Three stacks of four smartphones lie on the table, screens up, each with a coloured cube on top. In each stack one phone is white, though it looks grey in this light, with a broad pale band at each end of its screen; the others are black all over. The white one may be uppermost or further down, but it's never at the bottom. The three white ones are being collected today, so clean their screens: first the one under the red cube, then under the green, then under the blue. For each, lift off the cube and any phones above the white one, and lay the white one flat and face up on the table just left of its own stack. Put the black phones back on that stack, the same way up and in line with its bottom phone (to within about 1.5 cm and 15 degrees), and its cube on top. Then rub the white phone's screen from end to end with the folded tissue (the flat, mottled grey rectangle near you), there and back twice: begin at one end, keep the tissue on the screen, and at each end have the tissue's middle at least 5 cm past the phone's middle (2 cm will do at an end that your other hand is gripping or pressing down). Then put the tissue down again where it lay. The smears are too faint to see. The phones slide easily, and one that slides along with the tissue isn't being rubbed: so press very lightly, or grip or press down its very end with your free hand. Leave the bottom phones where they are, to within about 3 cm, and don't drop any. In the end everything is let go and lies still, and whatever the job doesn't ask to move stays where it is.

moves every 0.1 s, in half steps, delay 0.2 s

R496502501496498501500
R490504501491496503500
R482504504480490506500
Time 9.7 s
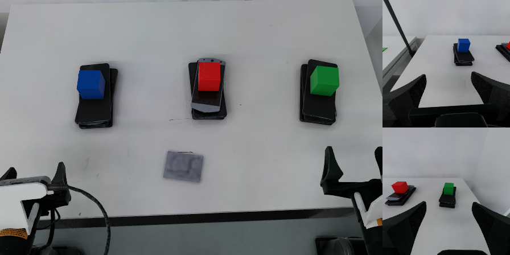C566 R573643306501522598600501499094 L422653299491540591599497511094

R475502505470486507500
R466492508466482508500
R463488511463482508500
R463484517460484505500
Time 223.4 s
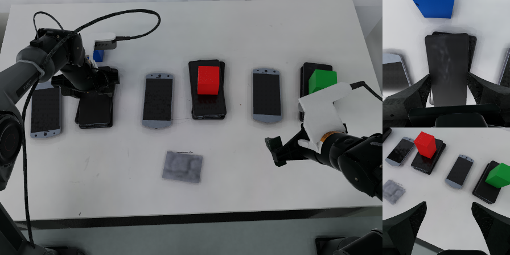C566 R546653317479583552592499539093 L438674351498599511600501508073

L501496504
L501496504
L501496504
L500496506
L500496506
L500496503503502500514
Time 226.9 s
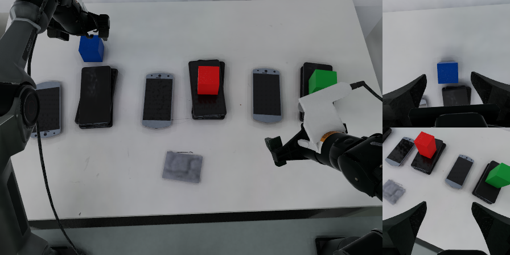C566 R546653317479583552592499539093 L433661384499596527600501501093

L501482507
L500484506
L500486503
L500488503
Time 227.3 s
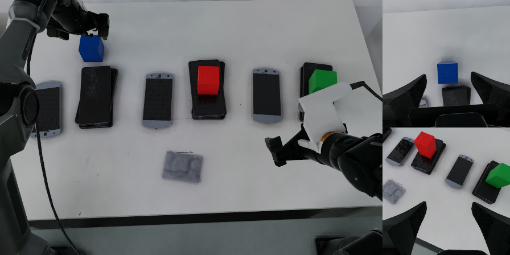C566 R546653317479583552592499539093 L433661385500596528600500501093

L500490503
L500492503
L500494503
L501496501
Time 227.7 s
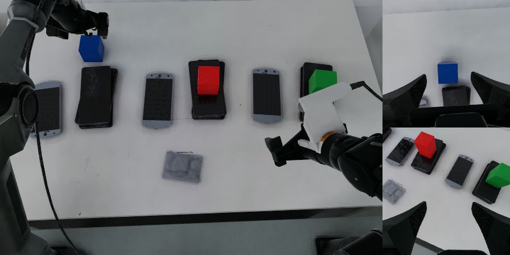C566 R546653317479583552592499539093 L433660385500596528600500501093

hold
hold
hold
hold
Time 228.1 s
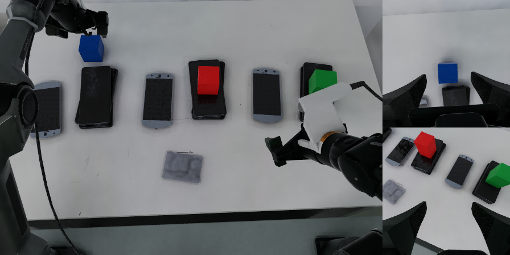C566 R546653317479583552592499539093 L433659385500596529600500501093

L500522506493502501495
L499538507486502503495
L499542504484502501490
L497552494484500501490
L499548490489500503491
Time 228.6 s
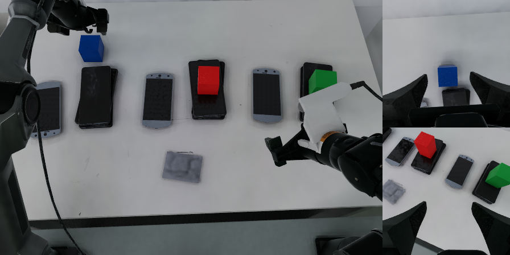C566 R546653317479583552592499539093 L433660387500596528600500501087

L497542491493500501500
L499540493
L500540494
L500536494
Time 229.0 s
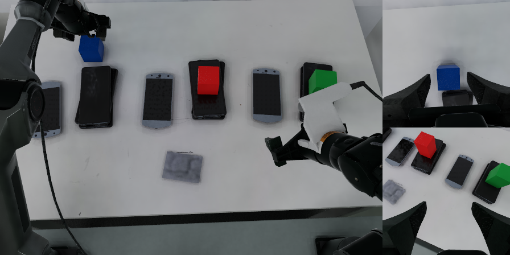C566 R546653317479583552592499539093 L433665387500597525600500501077

L500536494
L500536492494502503500
L500536492494502503500
L500532492493502501495
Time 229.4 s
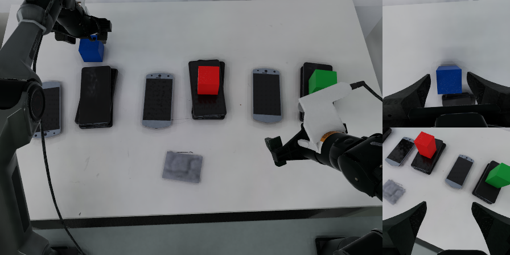C566 R546653317479583552592499539093 L432668387500597525600500501077

L499526493494502503495
L500522492496502501490
L501518493496500501490
L501518493496500501490
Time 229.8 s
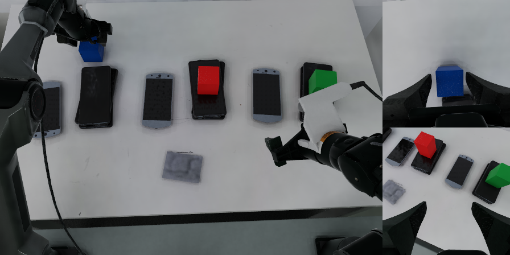C566 R546653317479583552592499539093 L432670387500597525600500501071

L501514493496500501490
L500514494496500501490
L499512496496500501490
L499508496496500501490
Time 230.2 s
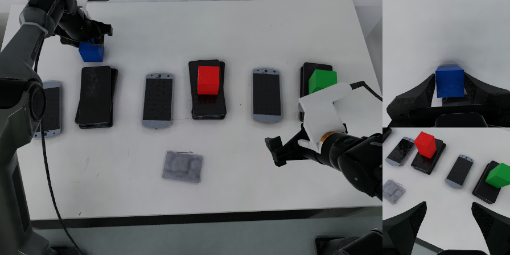C566 R546653317479583552592499539093 L432671386499597524600500501056

L499504496497500500490
L500502497499500501490
L500502497499500501490
L500502497499500501495
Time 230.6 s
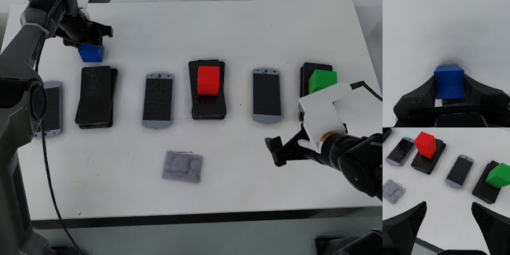C566 R546653317479583552592499539093 L432672386499597524600500501047

L500500497499500499495
L500500497499500499495
L499500499500500500505
hold
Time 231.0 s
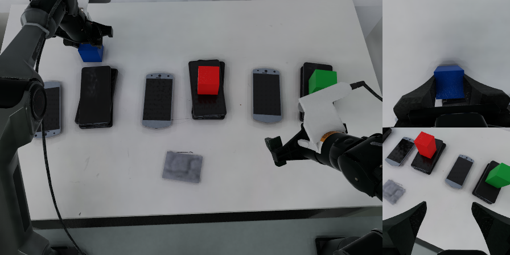C566 R546653317479583552592499539093 L432672386499597524600501501047

hold
L500480497
L500460497
L504436473
L509418455
L513430436
L517454427
L519478431
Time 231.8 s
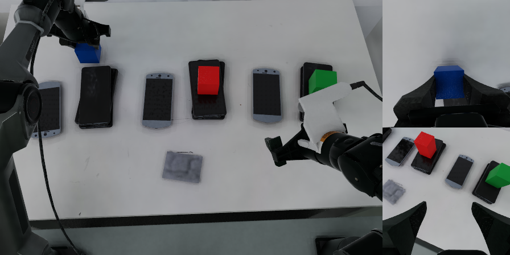C566 R546653317479583552592499539093 L432667382499598521600501501047

L517490435
L517492435507500499500
L516492439507500499500
L512492466506500500500
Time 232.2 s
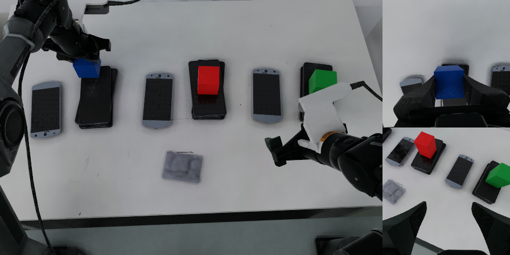C566 R546653317479583552592499539093 L435662366499598520600501501047

L510502476506500500500
L507510479
L509516477
L507516482
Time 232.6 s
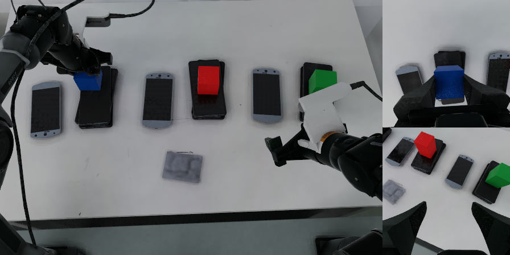C566 R546653317479583552592499539093 L437661358499598521600500501047

L507512487
L506510492
L506510494
L504508501
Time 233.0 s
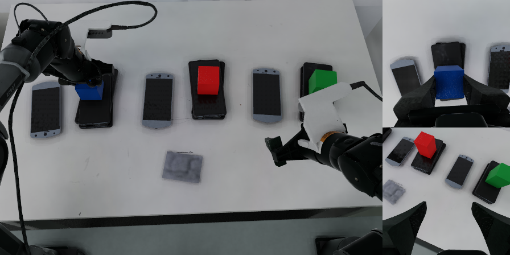C566 R546653317479583552592499539093 L438663353499598521600501501047

L503512506
L503514509
L501516510
L501514510
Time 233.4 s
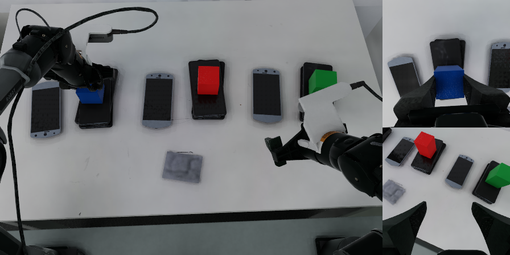C566 R546653317479583552592499539093 L438664351499598521600501501047

L501510510
L503510509
L503510509
L501510507
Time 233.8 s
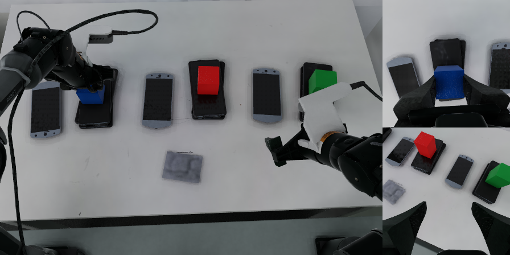C566 R546653317479583552592499539093 L438665351499598522600500501047

L501510507
L501508507
L501508504
L500506503
hold
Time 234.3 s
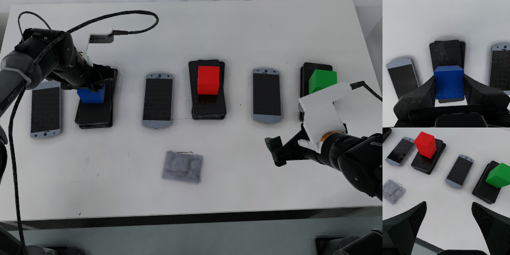C566 R546653317479583552592499539093 L438665352499597523600500501047

hold
hold
L500502500500500500520
L500502500500500500520
L500500500500500500512
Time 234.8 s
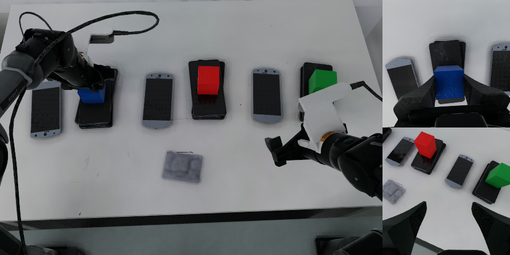C566 R546653317479583552592499539093 L438666352499597523600500501047

hold
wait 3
L500474500
L500450500
L523430480497502500527
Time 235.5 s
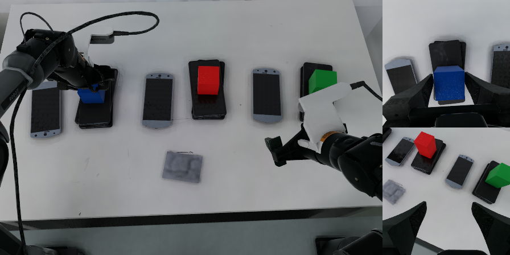C566 R546653317479583552592499539093 L438666352499597523600501501066

L544418459497504500527
L561442442494504500515
L565468438494504500500
L565488438494504500500
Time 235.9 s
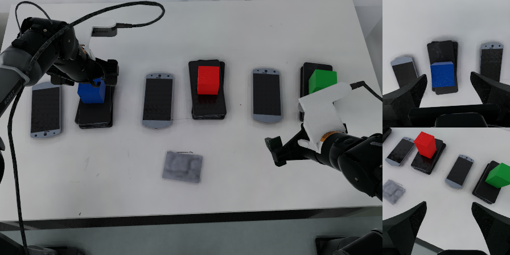C566 R546653317479583552592499539093 L443657350500597522600500499092

L541498454494502500500
L540500452493502501500
L547502448493502501500
L558502437491504503500
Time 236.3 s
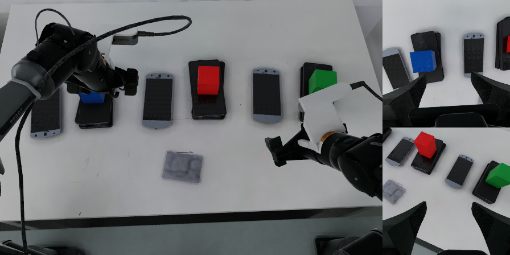C566 R546653317479583552592499539093 L454654342501598521600500496093

L541502451493504501500
L539504451493502501500
L544506448493502504500
L556506437491504503500
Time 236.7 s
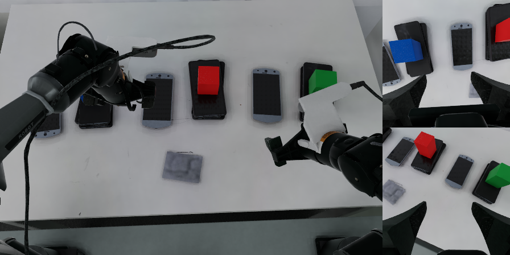C566 R546653317479583552592499539093 L463654335502598519600499494093

L537504452493502504500
L536508451493502504500
L540512447493502504500
L551514438491504506500
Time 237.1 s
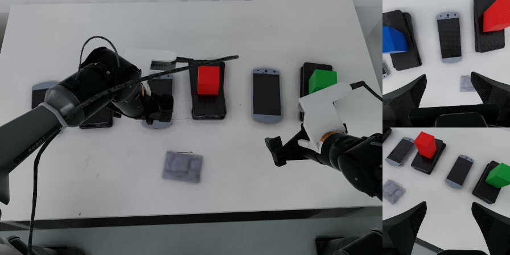C566 R546653317479583552592499539093 L472654328503598518600499492093

L533512454493502504500
L533516454491502506500
L539524451491502506500
L544530445490504507500
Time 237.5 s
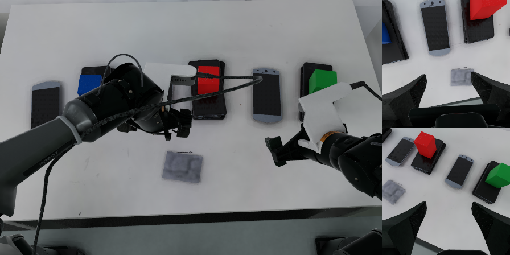C566 R546653317479583552592499539093 L480655320504599516599498490093

L533528456493502507500
L523532469493502507500
L516536479496502507500
L511538483496502507500
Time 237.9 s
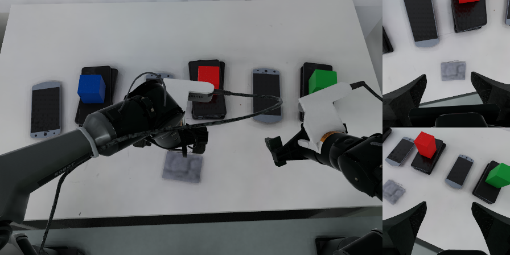C566 R546653317479583552592499539093 L488658312503599513599498488093

L509536483497502506500
L504532484497502506500
L501528487497502506500
L500526489496502507500
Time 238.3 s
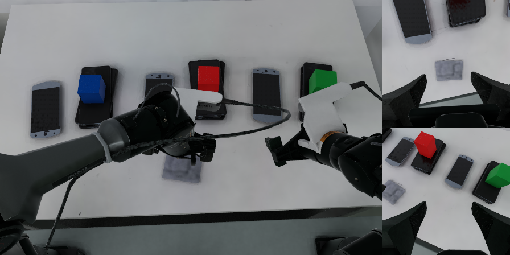C566 R546653317479583552592499539093 L491662310503599512599498487093

L499526490496502507500
L499526487496502507500
L497524489496500504500
L496518490497500506500
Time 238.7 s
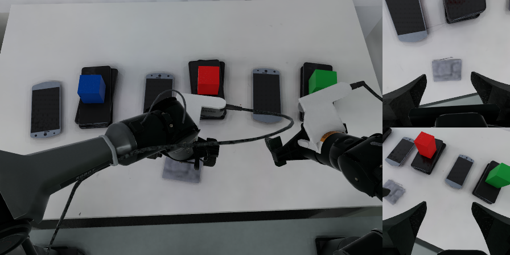C566 R546653317479583552592499539093 L493664309503599511599499486093

L493514493497500506500
L492512494497500506500
L490512496497500506500
L490512496497500506500
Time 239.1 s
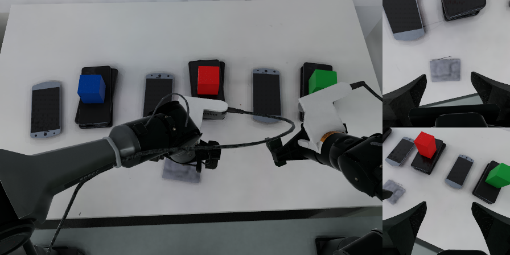C566 R546653317479583552592499539093 L494666308503599511599498486093

L490512496497500506500
L490510496497500506500
L492506497
L494502497
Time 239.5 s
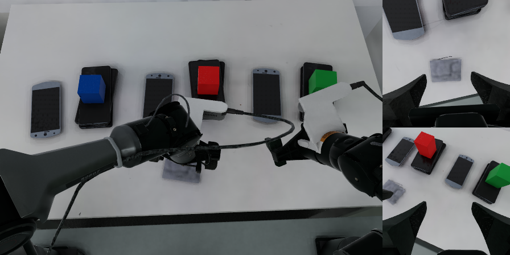C566 R546653317479583552592499539093 L493667308502599511599499486093

L494500497
L496500499
hold
L496520504496500501500
L496536510
L497542511494502500500
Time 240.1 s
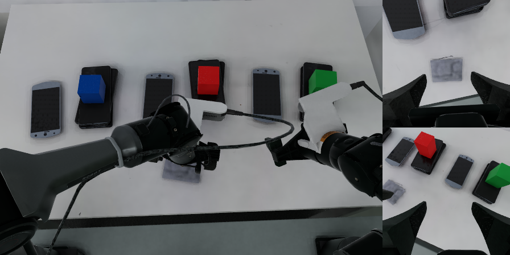C566 R546653317479583552592499539093 L493667308502599510599500486093

L500538511
L504530507
L507524504
L507520504
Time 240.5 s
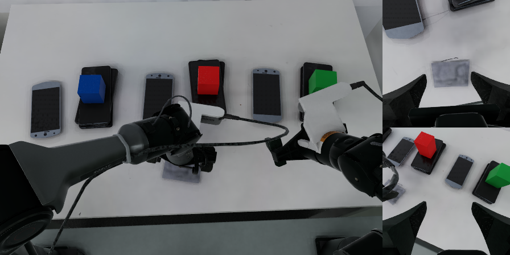C566 R546653317479583552592499539093 L491674309498600508599503484093

L507518504499498496500
L506512503
L506512503
L507514501
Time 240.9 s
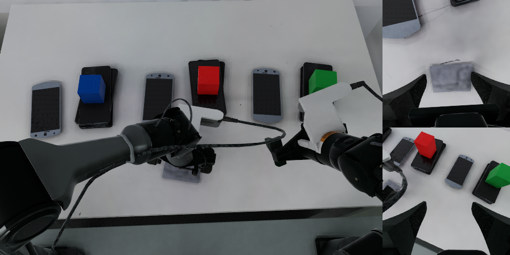C566 R546653317479583552592499539093 L491677309499600507599503484093

L506514503
L504514501
L504512501
L503512500499498499492
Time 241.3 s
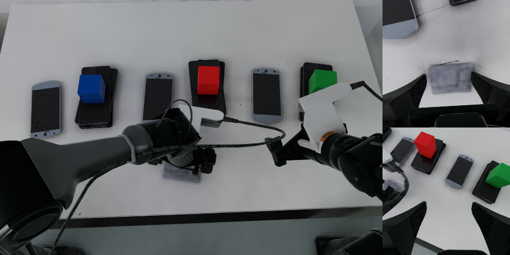C566 R546653317479583552592499539093 L491678309499600508599502484093

L503512500499498499492
L503504503500498497495
L500504500
L500504500
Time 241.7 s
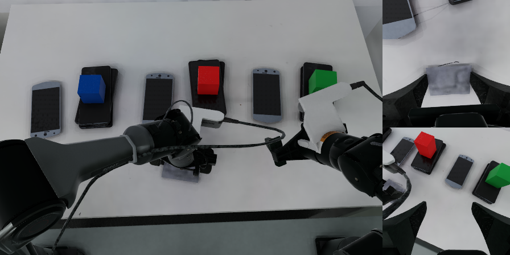C566 R546653317479583552592499539093 L492679309500600508599501484086

hold
L500504500499500499492
L500504500499500499492
L499502499499500501494
L499502499499500501495
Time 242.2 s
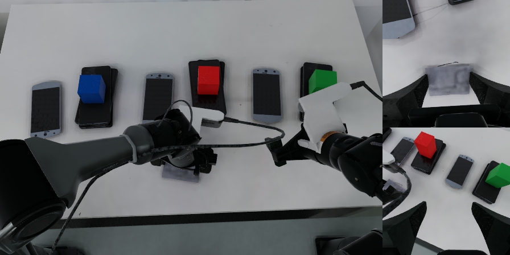C566 R546653317479583552592499539093 L492679309501600507599501485083

L499502499500500500495
L499502499500500500495
L499504499499500501505
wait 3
L499478499
L497452500500498500500
L491426503500496500500
L491402506501494499500
L490390510503492497500
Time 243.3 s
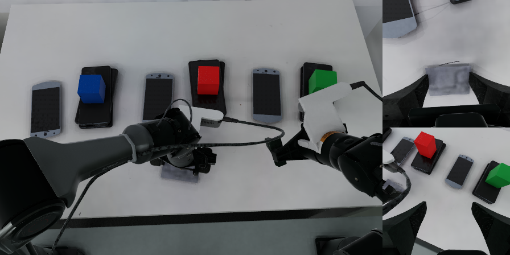C566 R546653317479583552592499539093 L492679309500600507599501485082

R489504497500494500500 L470402515501492499500
R477508494500490497500 L450414521501490499500
R469510491500488494500 L440426522501492499500
R451508498501484493500 L433446526501492499500
